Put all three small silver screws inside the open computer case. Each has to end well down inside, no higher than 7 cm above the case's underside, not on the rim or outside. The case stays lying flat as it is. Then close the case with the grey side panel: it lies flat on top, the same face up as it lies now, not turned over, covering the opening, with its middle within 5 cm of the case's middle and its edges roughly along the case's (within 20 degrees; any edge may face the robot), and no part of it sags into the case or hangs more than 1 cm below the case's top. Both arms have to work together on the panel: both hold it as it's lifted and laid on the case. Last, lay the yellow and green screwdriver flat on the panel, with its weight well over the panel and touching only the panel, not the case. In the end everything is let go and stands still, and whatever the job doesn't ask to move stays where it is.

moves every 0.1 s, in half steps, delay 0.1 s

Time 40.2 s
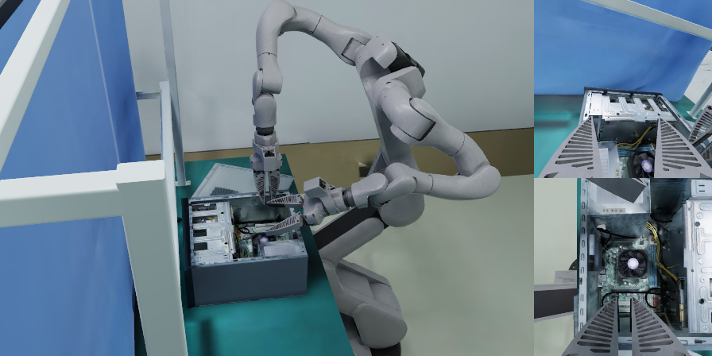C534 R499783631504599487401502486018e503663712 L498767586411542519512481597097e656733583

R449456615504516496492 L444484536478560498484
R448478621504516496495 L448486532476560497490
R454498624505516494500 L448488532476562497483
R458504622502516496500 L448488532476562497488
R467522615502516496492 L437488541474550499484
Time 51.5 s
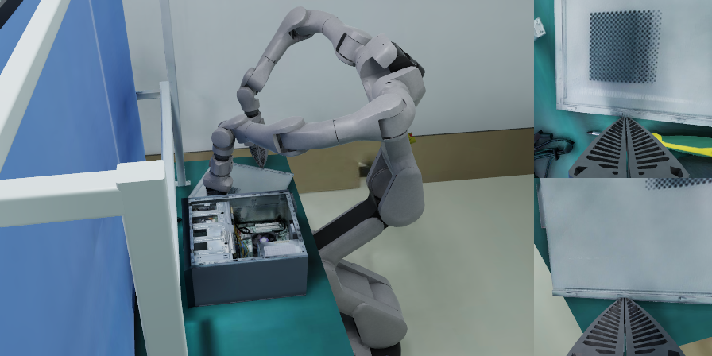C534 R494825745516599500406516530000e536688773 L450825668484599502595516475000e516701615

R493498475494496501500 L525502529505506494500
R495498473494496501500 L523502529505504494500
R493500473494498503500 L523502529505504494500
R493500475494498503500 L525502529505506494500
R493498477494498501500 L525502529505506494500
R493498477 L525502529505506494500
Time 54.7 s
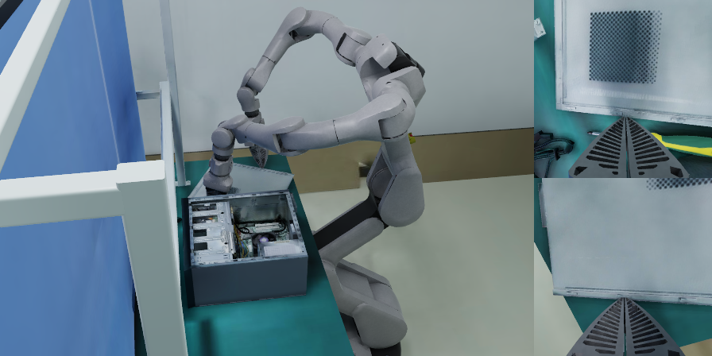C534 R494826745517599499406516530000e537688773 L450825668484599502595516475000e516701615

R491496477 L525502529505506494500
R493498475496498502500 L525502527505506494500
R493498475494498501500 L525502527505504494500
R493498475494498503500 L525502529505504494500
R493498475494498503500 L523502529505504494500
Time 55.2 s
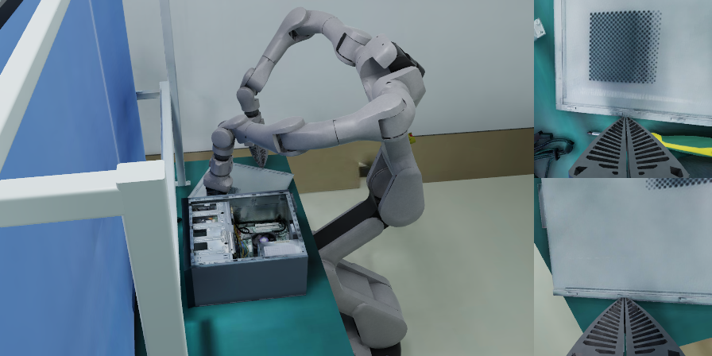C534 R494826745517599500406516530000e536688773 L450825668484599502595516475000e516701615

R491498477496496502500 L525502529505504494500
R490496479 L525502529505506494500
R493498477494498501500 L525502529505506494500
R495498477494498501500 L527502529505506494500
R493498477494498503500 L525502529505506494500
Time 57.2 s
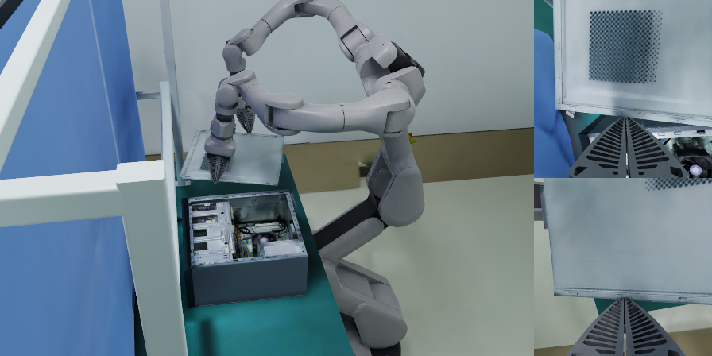C534 R481779736516599503402515510000e536667770 L454780652484599499599516496000e514671593

R510488415494494499500 L532486449505504494500e517464440
R507490418496494500500e467472468 L523480454504504498500
R507494422496490498500e464470464 L527486455504502498500
R501494422498488500500 L532492451504498496500
R501494418496488500500 L532494449502498496500
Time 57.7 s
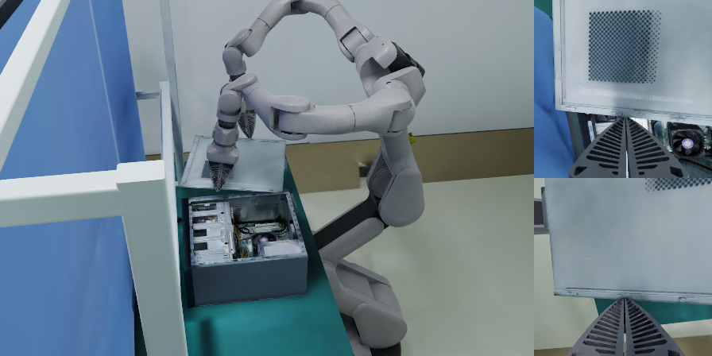C534 R482776720516599503401515506000e528662764 L458777635484599499599516499000e518666577

R503498420496488500500 L534496449502496496500e526482447
R501500420496488500500 L536496450504496496500
R501500420496488498500 L532492449504496496500
R501502418496486498500 L534496447504494496500
R499502417496486500500 L534496447504494496500
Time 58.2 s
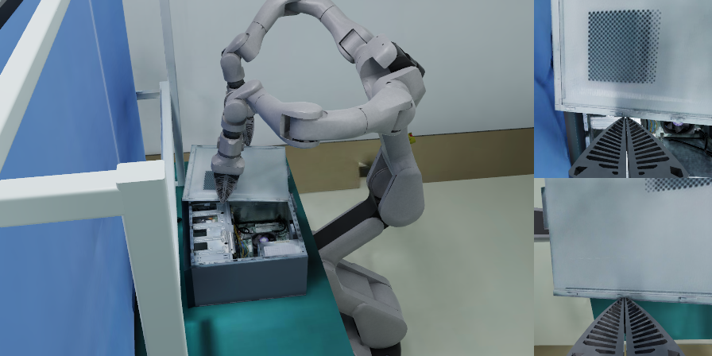C534 R481775704515599504401515498000e520660754 L464776617485599498599515506000e525663563

R499502417496486500500 L534498449504494498500
R499502417496488498500e466492442 L532498449504494498500
R502504414496488498500e467492438 L532500447502494496500e541482460
R500502413496486500500 L528498451502496496500e540478464
R504504414496488500500 L517490456504498500500
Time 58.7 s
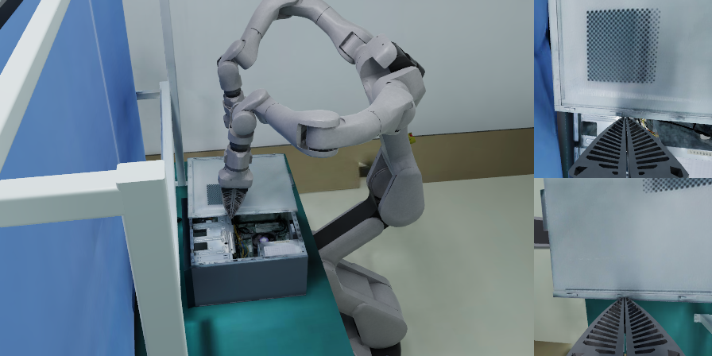C534 R479775687515599505402515490000e512658741 L471777599487599496598514515000e534662550

R508506410496490498500 L517494454506498501500
R510506413496492498500 L519496458
R512506413496492498500 L521498458504502498500
R512506409496492498500 L519498456504502498500
R512504411496494498500 L517498460
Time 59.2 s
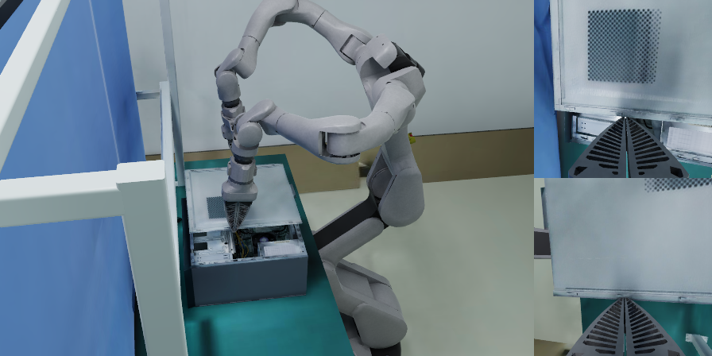C534 R478775670514599506402515484000e506660727 L474777581486599495597515521000e545661541

R516508411496496498500 L517500460506504499500
R518510411494496497500 L517502460506504499500
R519510418494496497500 L514504465504504498500
R515508441496496498500 L509500489504506498500
R513516453496496498500 L510512499506506499500
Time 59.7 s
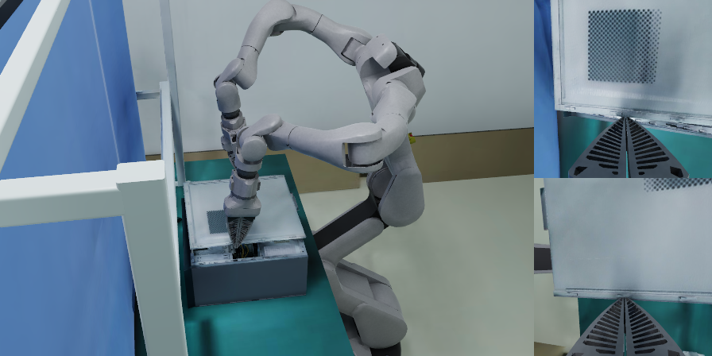C534 R479777654514599507402515484000e503664713 L476778566485599495596515522000e555662535

R515522453494496497500 L512522499506506497500
R515524453494496497500 L510524499504506496500e504496498
R515520459494496497500 L509522505504506496500e500494502
R512514465494496497500 L500504514504504500500
R512512467494498497500 L504508521504504500500
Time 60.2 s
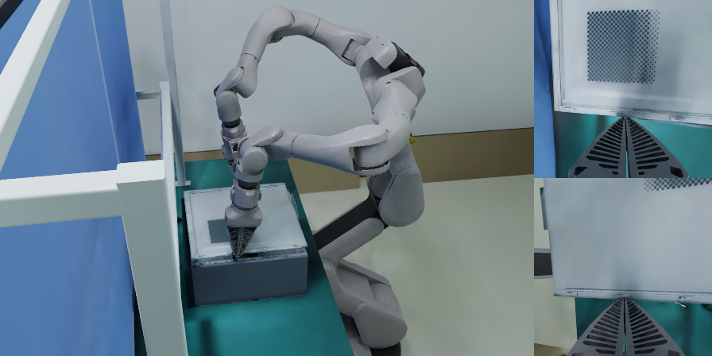C534 R480781649514599507403515483000e502668708 L477782561486599496596515522000e557663533

R512512469 L507512523504504498500
R511512471494496499500 L511516523504506496500
R511510471494496499500 L513518524505506494500
R513510473494496497500 L512518521504506496500
R513510473494496497500 L509516523506506497500
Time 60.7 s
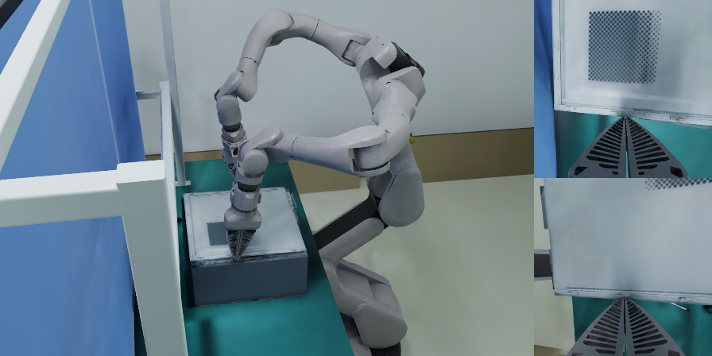C534 R480784648514599507403515483000e501670707 L477784560485599495596516522000e557663533

R511508473494496497500 L509512525506506497500e496494504
R509504473494498497500 L509508525504506496500e493492505
R509502475494496497500 L503498527504506498500
R511500475494496497500 L505500527504506498500
R511500477494496499500 L505500527504506498500
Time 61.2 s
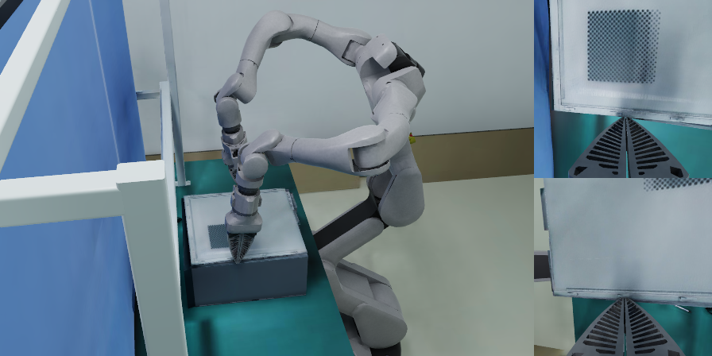C534 R480785648515599507403516484000e501671707 L477786559486599495596515522000e557663534

R511502477494496499500 L505500527506506499500
R511500475494496497500 L505500527506504499500
R511498475494496497500 L505500527504504498500
R511500477494496497500 L507500527504506498500
R509500477494496499500 L509502527504506496500
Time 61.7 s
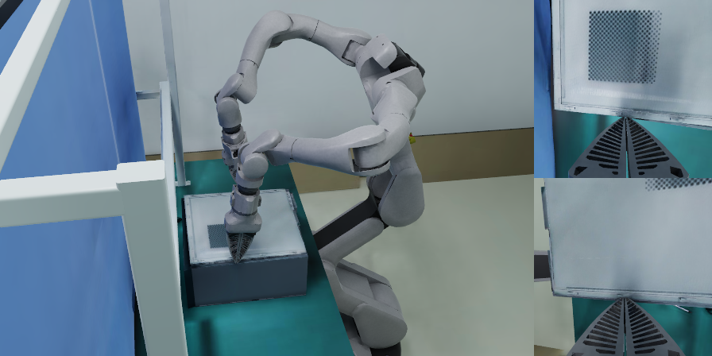C534 R480786648514599507403515483000e501671707 L477786559485599495596516522000e557663533

R509500477494496499500 L509502527504506496500
R509498477494496497500 L509502525506506497500
R509498475494498497500 L509502525506504497500
R507500475494496499500 L509502525504504496500
R509500475494496499500 L509502525504506496500
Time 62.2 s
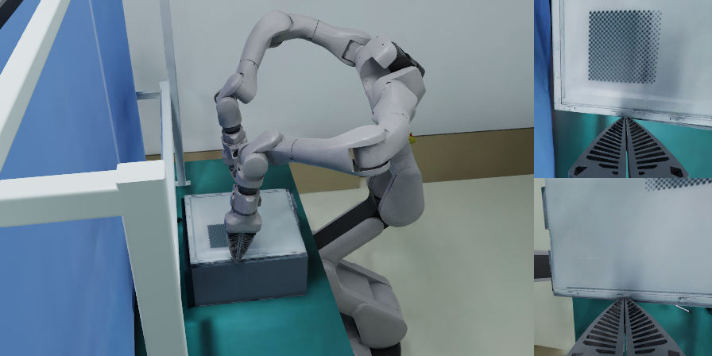C534 R480786648515599507403516484000e501671707 L477786559485599495596516522000e557663533

R511500477494496497500 L509502525504506496500
R517500476494498497500 L515504526506506497500
R525502477 L521504527506506497500
R529502477 L523504527504508496500
R523502478 L517504528504508498500
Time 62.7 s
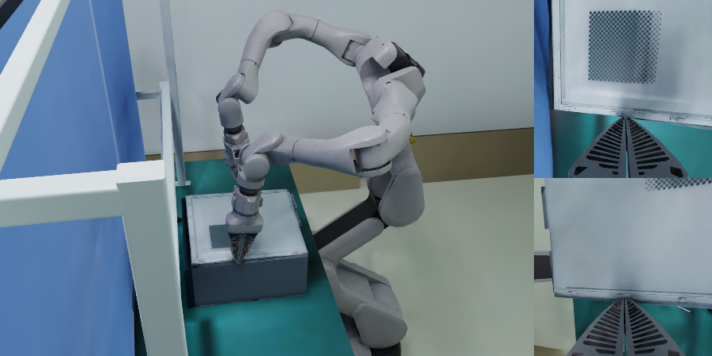C534 R482786648514599507403515484000e501671707 L478786559485599495596515521000e557664533

R515504477494498499500 L511504525504506498500
R509504475494498499500 L509506523504504496500
R509502477494498497500 L508506521504504496500
R509502477494498497500 L508508521504504496500
R511504475494496497500 L507508523504506498500
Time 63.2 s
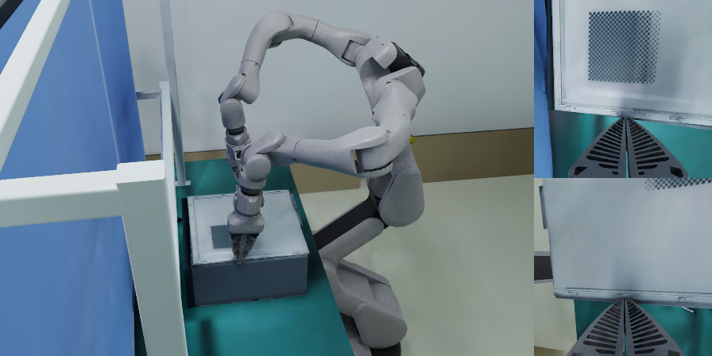C534 R483787648514599507402515485000e501671707 L479787560485599495597515521000e558664533

R511506475494496497500 L507508525504506498500e495488506
R509506475494496499500 L509508525504506498500e493486507
R510506469494496499500 L508508533506506497500e491486509
R510510479 L495498526
R500500500 L500500500500500500500
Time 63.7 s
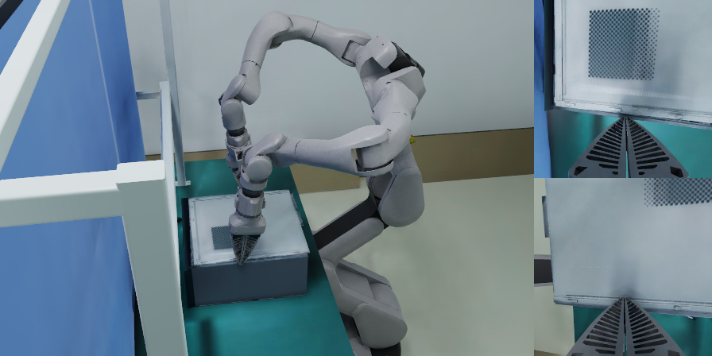C534 R484787645514599505403515483000e501672707 L480788560485599496597515520000e558663533

R500500500 L500500500500500500500
L498498504
R500504500 L499500508
R501504508 L502500496
R500502516 L503500488
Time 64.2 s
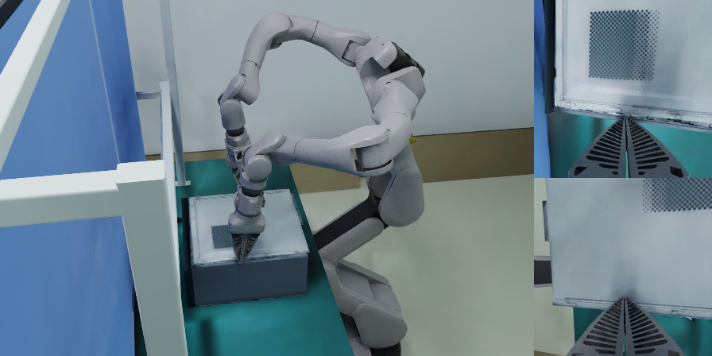C534 R483787644515599504403515483000e501672707 L480788561486599497597515520000e558663533

R497484526 L502480478
R497466530 L501462472
R496476520 L496470481
R497494508 L495488493
R502502504
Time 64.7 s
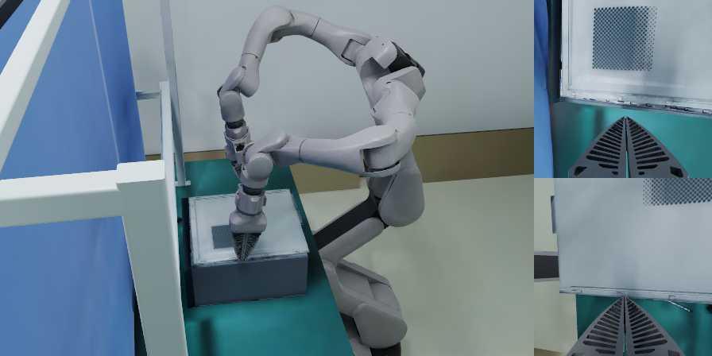C534 R483782649515599504403515483000e502668711 L481783557486599497597515520000e562663531

R502504504
R502504502
hold
hold
R482510514498486504514 L501488490500500500514
R465518526495472508506 L502476480500500500512
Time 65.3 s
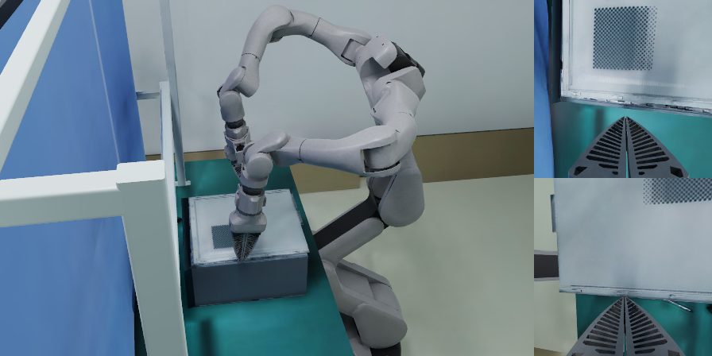C534 R482783650514599505403515481001e502668712 L481783556486599497597514520001e563663531

R443526538493454511506 L501468476500500500522
R428532546488442515500 L501466476500500502514
R426534548486438515508 L501466476500500502520
R424534548486438515507 L500466478502500500515e520474502
R434542535486440515508 L501466476502500500521e517468506
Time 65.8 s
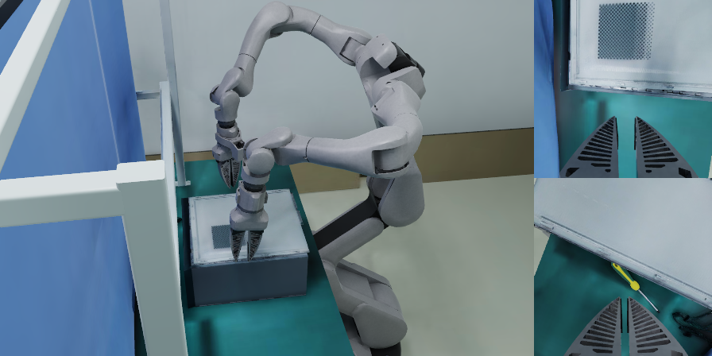C534 R465792662500600501422500438010e503669725 L483777550487599497597513520031e569662530

R445552524487442513506 L483448474499500506515
R467570506491450509500 L490456479500500504518
R479580494493460507500 L498468480500500502512
R492586481493466505500 L497482488500500502506e507478507
R501590476493468505500 L496494496e499470510
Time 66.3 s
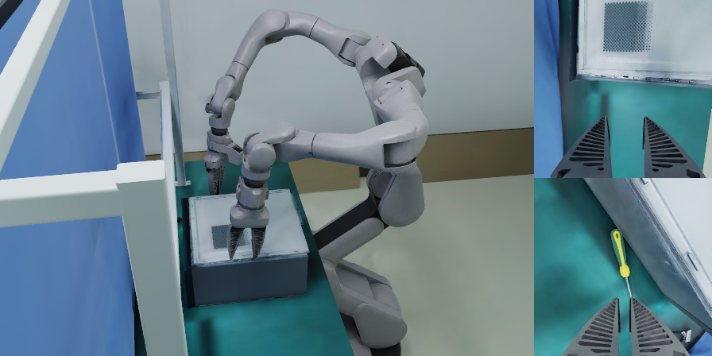C534 R451806665490599490458487410017e504677732 L483769544487599497597513520058e573658530

R505576476496474504500e491538475 L486484498
R506560481496480502500e493530477 L492490501
R502530486498488502500 L498498504
R506514497 Le495484508
R502504498 Le495484508
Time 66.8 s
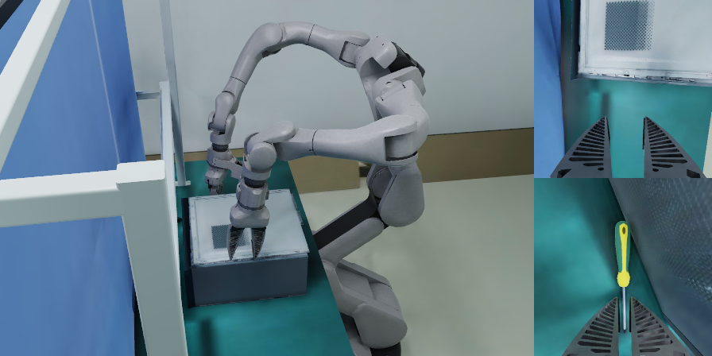C534 R451820661489598485475483405017e502685729 L483769544486599497597514520058e573655531

R502504498 L492492497
R502504498
R502504498 L504504498
L504504500
hold
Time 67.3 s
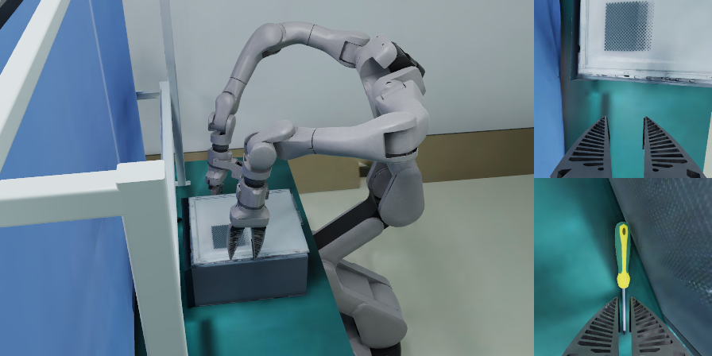C534 R451820661489598485475482405017e502685728 L482768544486599497597515520058e572653532

hold
hold
hold
R500514498
R501530494
R500530496
